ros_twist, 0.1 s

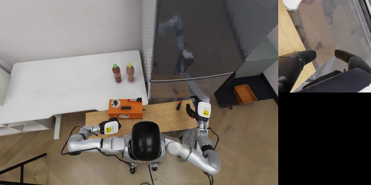R 282 -312 222, 77 39 -51, 63 -34 70, 39, tips -19 97 190, -20 149 198, -18 101 111, -37 101 107, -57 105 101. L 196 193 85, 51 -15 -85, -11 -99 10, 23, tips 10 101 189, 12 140 194, 12 102 112, 31 108 109, 50 113 101. Camera -112 24 1120, 46 -1 -89, -3 -100 -1

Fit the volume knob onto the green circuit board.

right_twist: {linear: {x: 0.000, y: 0.000, z: 0.000}, angular: {x: 0.00, y: 0.00, z: 0.00}}
right_gripper: {position: 0.044}
right_thumb: {thumb_x: 0.000, thumb_y: 0.000, thumb_z: 0.000}
right_index: {index_x: 0.000, index_y: 0.000, index_z: 0.000}
right_middle: {middle_x: 0.000, middle_y: 0.000, middle_z: 0.000}
right_ring: {ring_x: 0.000, ring_y: 0.000, ring_z: 0.000}
right_little: {little_x: 0.000, little_y: 0.000, little_z: 0.000}
left_twist: {linear: {x: 0.005, y: -0.006, z: 0.000}, angular: {x: -0.10, y: 0.01, z: -0.01}}
left_gripper: {position: 0.000}
left_thumb: {thumb_x: 0.000, thumb_y: 0.000, thumb_z: 0.000}
left_index: {index_x: 0.000, index_y: 0.000, index_z: 0.000}
left_middle: {middle_x: 0.000, middle_y: 0.000, middle_z: 0.000}
left_ring: {ring_x: 0.000, ring_y: 0.000, ring_z: 0.000}
left_little: {little_x: 0.000, little_y: 0.000, little_z: 0.000}
